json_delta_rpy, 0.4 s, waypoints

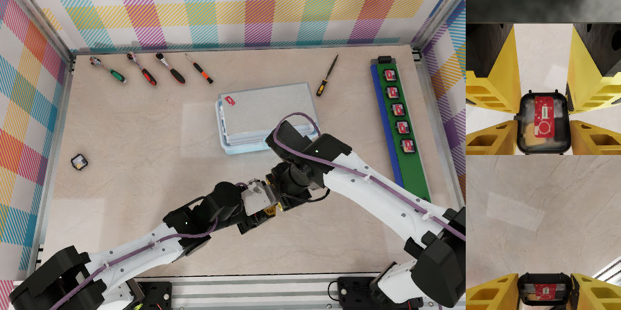R 223 -61 116, -9 27 -96, -92 -39 -2, 37. L 211 -34 117, 33 -79 -52, -92 -39 0, 37. Camera 28 38 902, 36 1 -93, -2 -100 -2

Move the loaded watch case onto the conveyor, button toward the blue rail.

{"right": {"position": {"x": -0.3, "y": 0.0, "z": 0.0}, "rotation": {"roll": 0.0, "pitch": 0.1, "yaw": 0.0}, "grip": 0.00}, "left": {"position": {"x": 0.2, "y": 0.1, "z": 0.0}, "grip": 0.60}}
